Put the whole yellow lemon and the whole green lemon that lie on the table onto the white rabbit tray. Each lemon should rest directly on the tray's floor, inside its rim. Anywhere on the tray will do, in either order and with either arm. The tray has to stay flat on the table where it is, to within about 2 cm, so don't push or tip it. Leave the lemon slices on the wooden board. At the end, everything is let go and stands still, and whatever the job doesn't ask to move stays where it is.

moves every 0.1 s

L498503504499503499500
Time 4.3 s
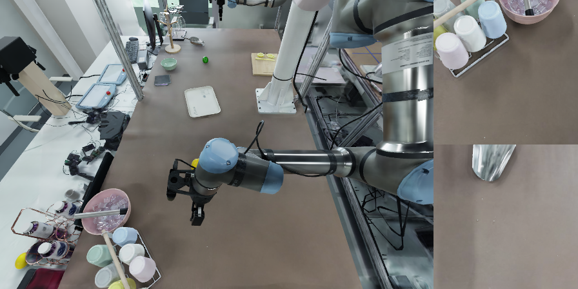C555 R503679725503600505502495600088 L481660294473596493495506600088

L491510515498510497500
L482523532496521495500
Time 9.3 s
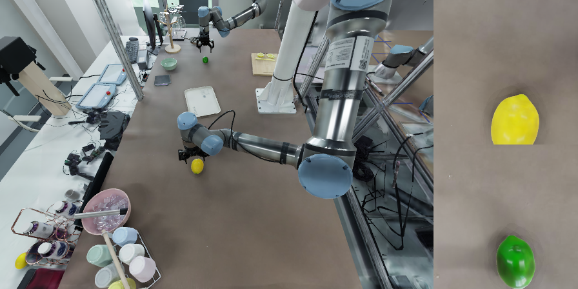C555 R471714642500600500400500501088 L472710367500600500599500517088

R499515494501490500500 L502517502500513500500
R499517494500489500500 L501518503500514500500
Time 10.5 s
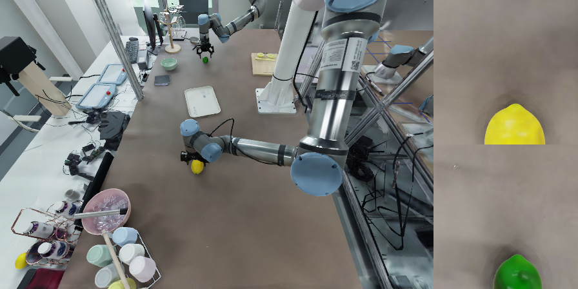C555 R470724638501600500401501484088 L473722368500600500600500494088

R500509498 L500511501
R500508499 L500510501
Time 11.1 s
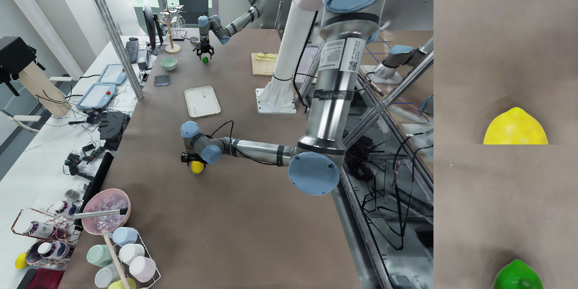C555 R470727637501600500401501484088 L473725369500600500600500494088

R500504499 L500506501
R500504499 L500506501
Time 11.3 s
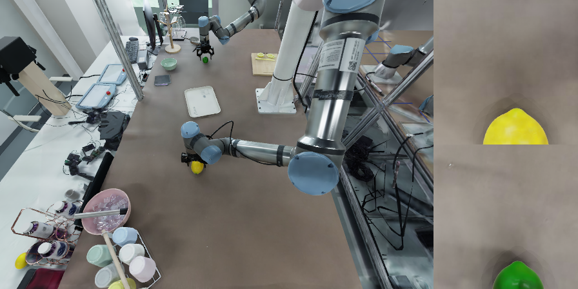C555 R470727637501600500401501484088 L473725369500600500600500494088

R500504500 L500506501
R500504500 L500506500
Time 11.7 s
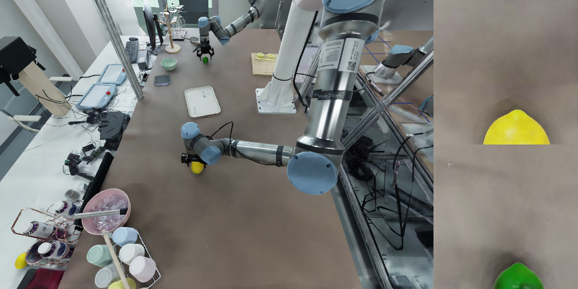C555 R470728637501600500401501484088 L472726369500600500600500494088

R499504499 L501505501
R500504499 L501505501
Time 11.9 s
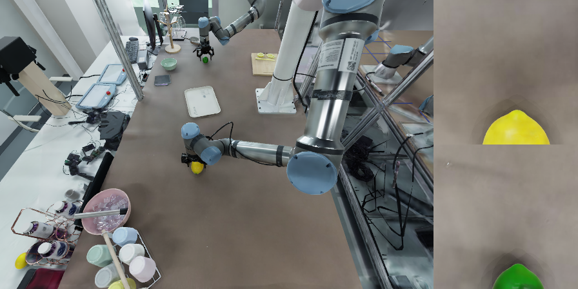C555 R470729637501600500401501484088 L473727369500600500600500494088

R500503499 L500505501
R500503500 L500506501
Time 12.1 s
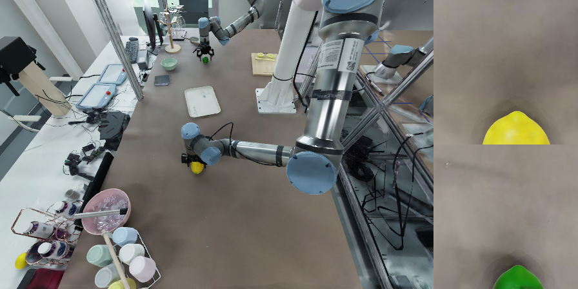C555 R470729637501600500401501484088 L473727369500600500600500494088

R500503500 L500505501
R500502500 L500504500
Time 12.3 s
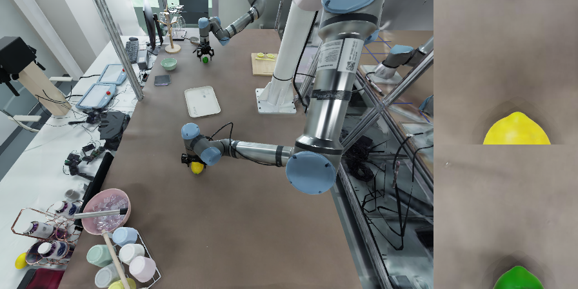C555 R470729637501600500401501484088 L472728369500600500600500494088

L501503500
hold
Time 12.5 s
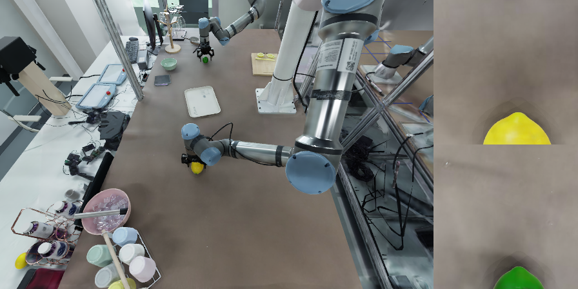C555 R470730637501600500401501484088 L472728369500600500600500494088

hold
hold
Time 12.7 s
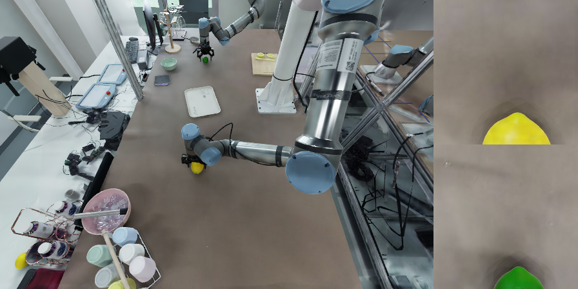C555 R470730637501600500401500484088 L473729369500600500600500494088

hold
hold
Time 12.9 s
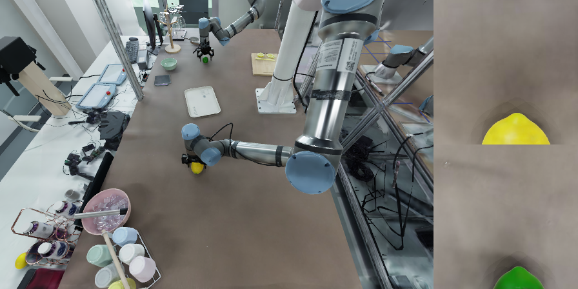C555 R470730637500600500401500484088 L473729369500600500600500494088

R499500500501500500460 L500499500500500500460
R500500500500500500460 L500499500500500500460
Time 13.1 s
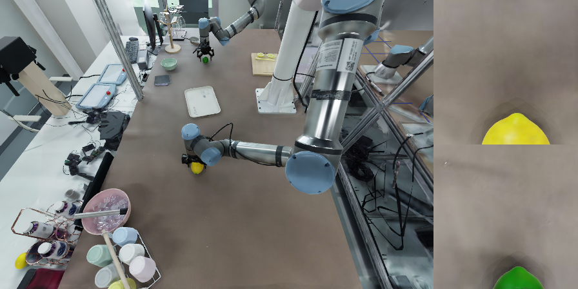C555 R470730637500600500401500484088 L473729369500600500600500494088

R500500500500500500460 L500499500500500500460
L499500500
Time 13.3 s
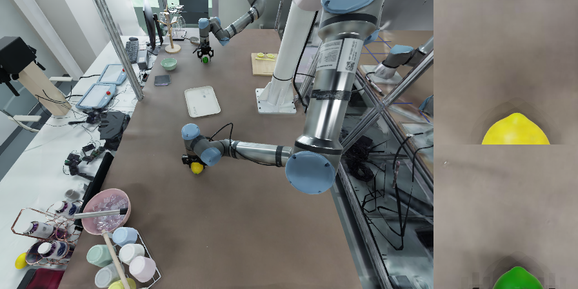C555 R470730637500600500401500484066 L473729369500600500600500494069

R500500500500500500460 L499500501500500500460
R500501500500500500460 L500499500500500500460
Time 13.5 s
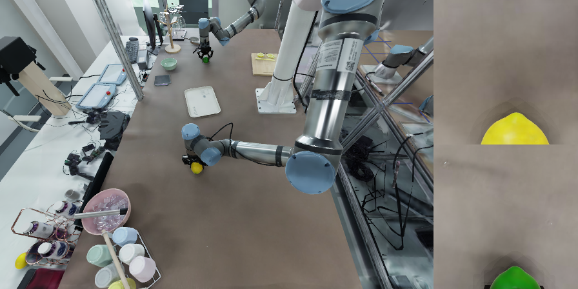C555 R470730637500600500401500484050 L473729369500600500600500494063

R500484496500500500460 L500482504500500500460
R500467492500500500460 L500465508500500500460
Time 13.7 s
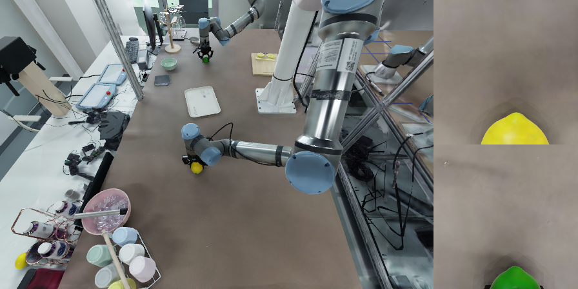C555 R470729636500600500401500484050 L473728369500600500600500494063

R499455479500500500460 L500454521500500500460
R498448469 L500448531
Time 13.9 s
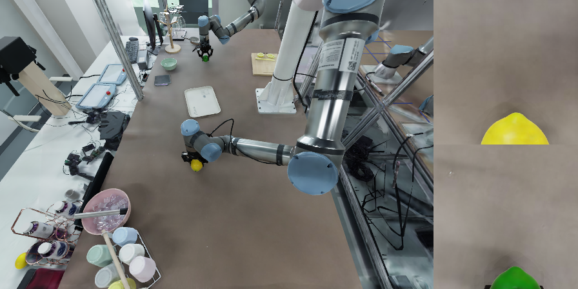C555 R470724634500600500401500484050 L473722371500600500600500494063

R498448459 L500449542
R497450451 L501450549
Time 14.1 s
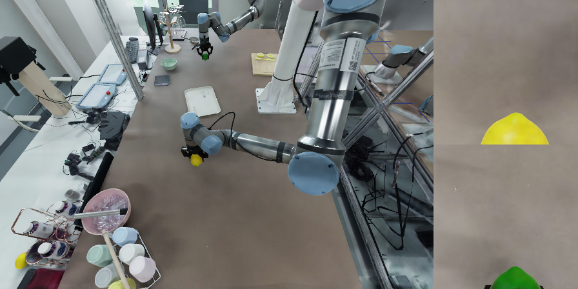C555 R470718630500600500401501484050 L473716376500600500600500494063

R498462461 L500462540
R498474472 L500474528
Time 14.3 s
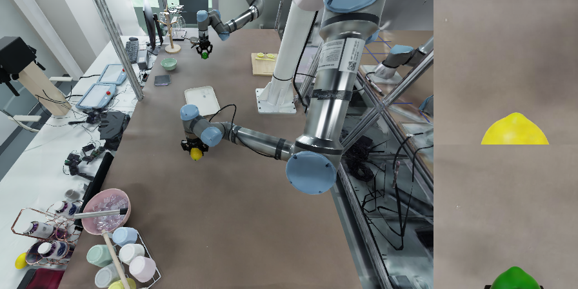C555 R470713624500600500401500484050 L473711381500600500600500494063

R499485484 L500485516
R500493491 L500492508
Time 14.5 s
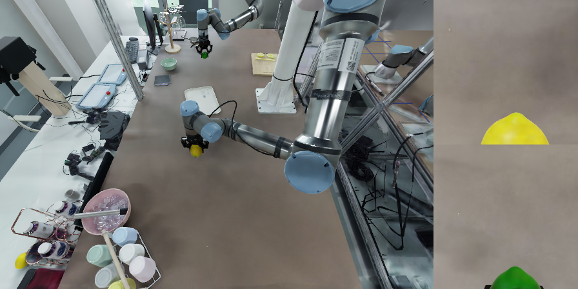C555 R470711622500600500401500484050 L473709384500600500600500494062

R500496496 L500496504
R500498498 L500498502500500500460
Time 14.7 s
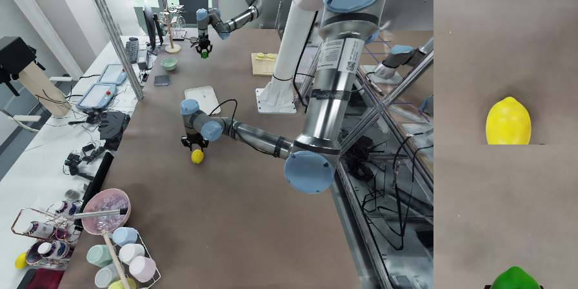C555 R470710622500600500401500484050 L473708384500600500600500494054

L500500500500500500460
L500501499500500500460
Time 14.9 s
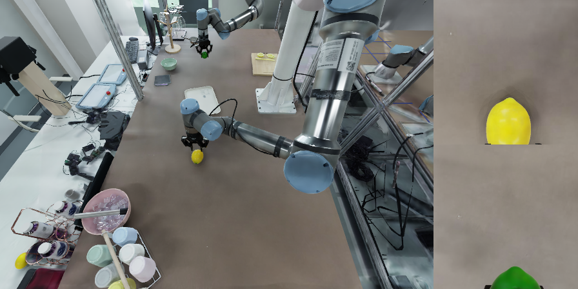C555 R470710621500600500401500484050 L473708385500600500600500494045

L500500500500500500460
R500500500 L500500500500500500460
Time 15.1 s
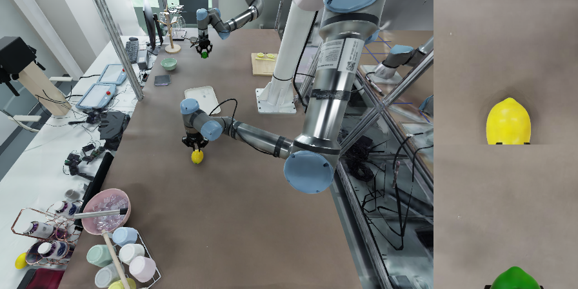C555 R470710621500600500401500484050 L473708385500600500600500494018

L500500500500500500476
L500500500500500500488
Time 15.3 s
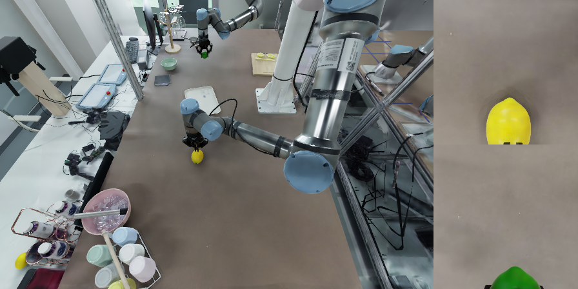C555 R470710621500600500401500484050 L473708385500600500600500494006

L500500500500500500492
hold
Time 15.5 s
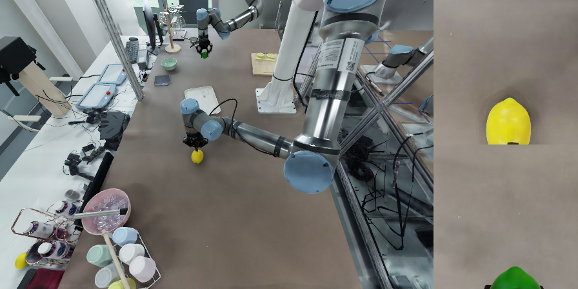C555 R470710621500600500401500484050 L473708385500600500600500494000

hold
hold
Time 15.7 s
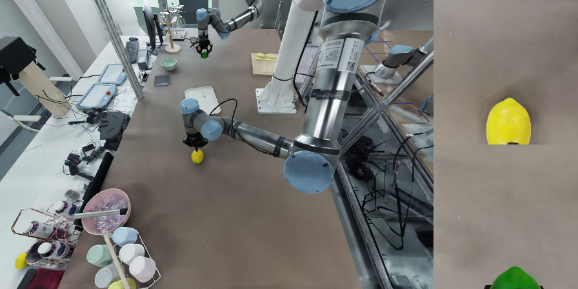C555 R470710621500600500401500484050 L473708385500600500600500494000

L499503500500500500540
L499506500500501500540
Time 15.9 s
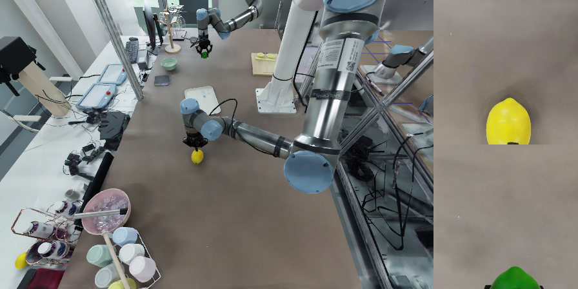C555 R470710621500600500401500484050 L473708385500600500600500494000

L498509499500501500540
L498512499500502500540
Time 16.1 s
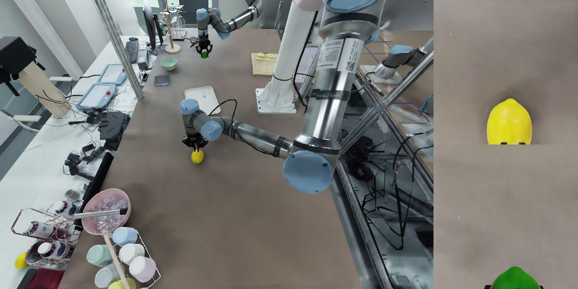C555 R470710621500600500401500484050 L472709385500600500600500494022

L498513499500502500540
L498514499500502500540
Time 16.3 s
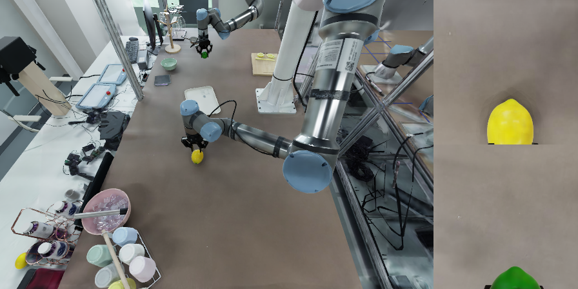C555 R470710621500600500401500484050 L472710385500600500600500493041

L498514499500502500540
L498514499500502500540
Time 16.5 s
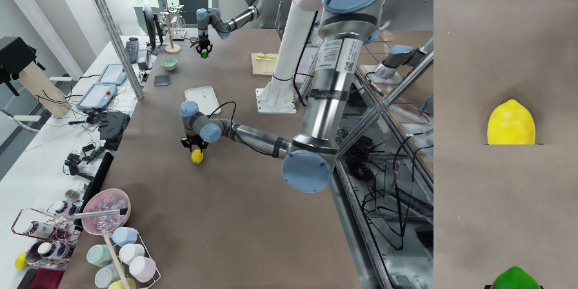C555 R470710621500600500401500484050 L472712385500600500600500493060

L498514499500502500536
L498514499500502500521
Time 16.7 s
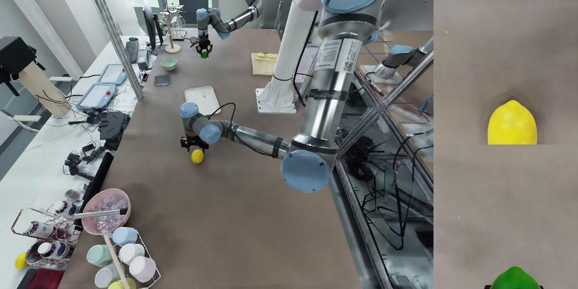C555 R470710621500600500401500484050 L472713385500600500600500492080

L499516499500502500509
L499517499500501499508
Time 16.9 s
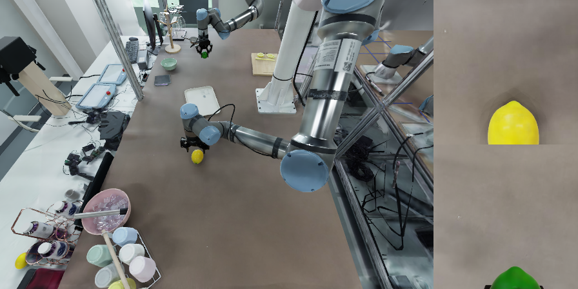C555 R470710621500600500401500484050 L471715385500600500600500491087

L500518499
L500518500
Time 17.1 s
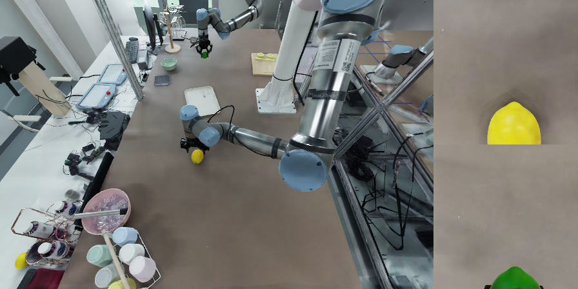C555 R470710621500600500401500484050 L471717384500600500600500491088

L500518500
L500517500
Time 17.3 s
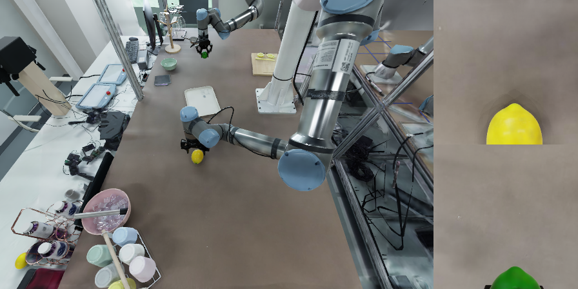C555 R470710621500600500401500484050 L471719385500600501600500491088

L500514500
L501513499
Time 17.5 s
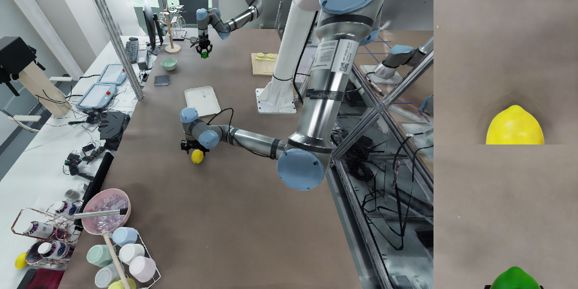C555 R470710621500600500401500484050 L471721385500600501600500491088

L501512499
L501511499
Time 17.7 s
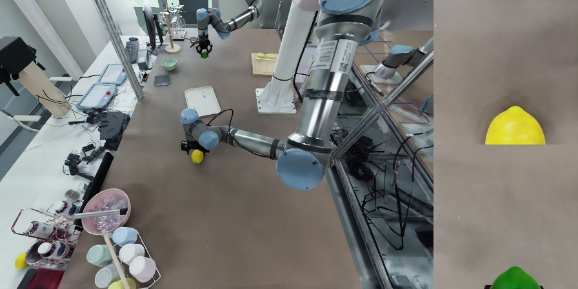C555 R470710621500600500401500484050 L471722385500600501600500491088

L500510499
L500510499
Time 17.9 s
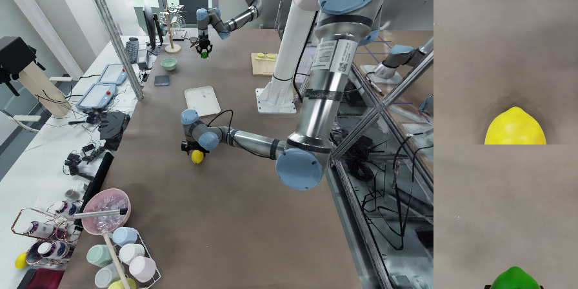C555 R470710621500600500401500484050 L471723385500600501600500491088

L500509500
L500508500
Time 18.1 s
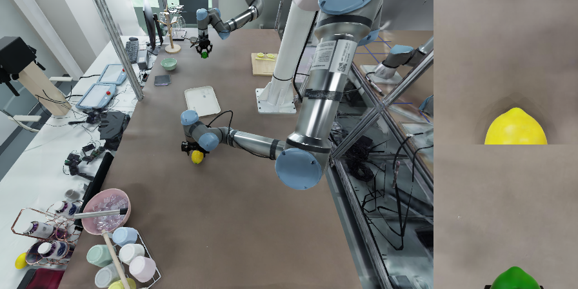C555 R470710621500600500401500484050 L471724385500600501600500491088

L501507500
L501507499
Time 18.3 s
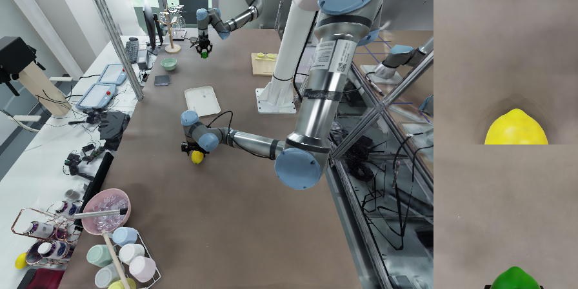C555 R470710621500600500401500484050 L471725385500600501600500491088

L501506499
L500506499
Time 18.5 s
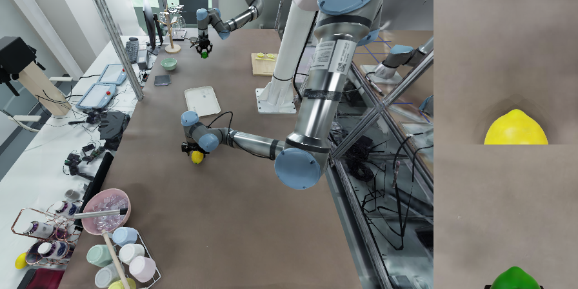C555 R470710621500600500401500484050 L471725385500600501600500491088

L500506499
L500506499
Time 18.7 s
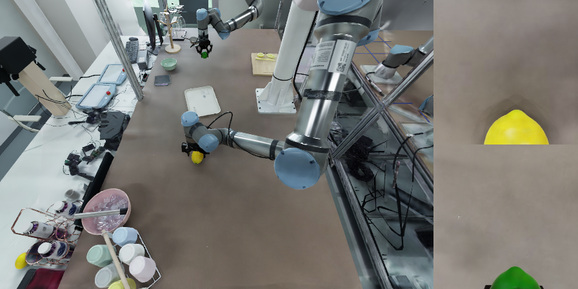C555 R470710621500600500401500484050 L471726385500600501600500491088

L500506500
L501506500
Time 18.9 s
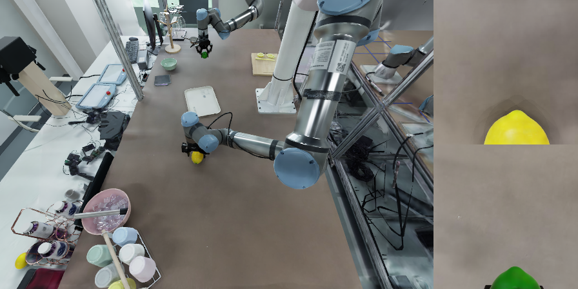C555 R470710621500600500401500484050 L471726385500600501600500491088

L501505500
L501505499
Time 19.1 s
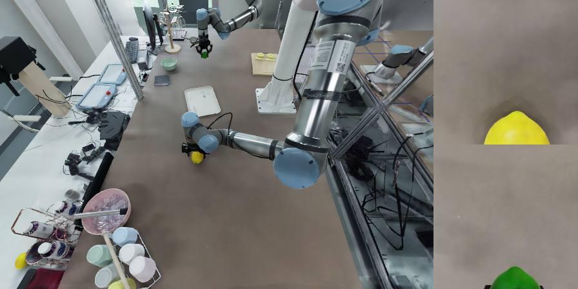C555 R470710621500600500401500484050 L471727385500600501600500491088

L500505499
L500505499
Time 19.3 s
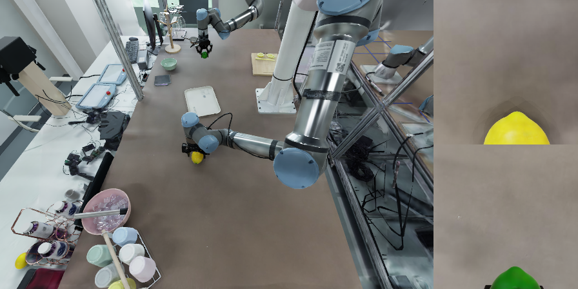C555 R470710621500600500401500484050 L471727385500600501600500491088

L500505499
L500504499
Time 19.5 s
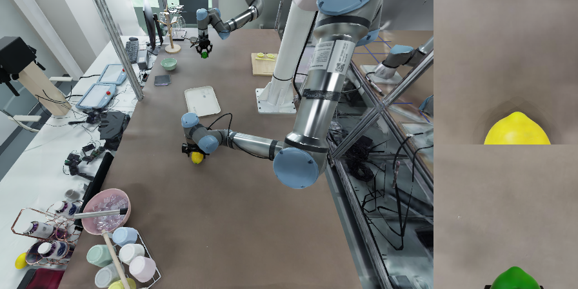C555 R470710621500600500401500484050 L471728385500600501600500491088

L500503500
L501502500
